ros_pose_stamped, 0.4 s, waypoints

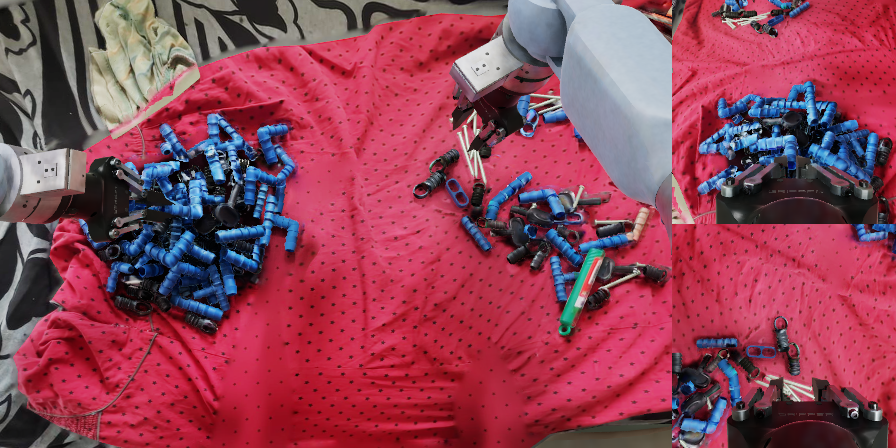R 672 -140 58, 2 17 -99, 86 50 10, 32. L 581 219 81, 16 -56 -82, -98 3 -21, 10. Camera 179 44 1107, 34 -2 -94, -5 -100 0
right_pose: {position: {x: 0.6715, y: -0.1395, z: 0.0577}, orientation: {x: -0.496, y: -0.864, z: -0.079, w: 0.034}}
right_gripper: {position: 0.0315}
left_pose: {position: {x: 0.5814, y: 0.2186, z: 0.0812}, orientation: {x: 0.640, y: -0.706, z: 0.272, w: 0.135}}
left_gripper: {position: 0.0101}

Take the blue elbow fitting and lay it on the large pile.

right_pose: {position: {x: 0.6715, y: -0.1396, z: 0.0577}, orientation: {x: -0.496, y: -0.864, z: -0.079, w: 0.033}}
right_gripper: {position: 0.0323}
left_pose: {position: {x: 0.5824, y: 0.2176, z: 0.0797}, orientation: {x: 0.639, y: -0.706, z: 0.274, w: 0.135}}
left_gripper: {position: 0.0000}
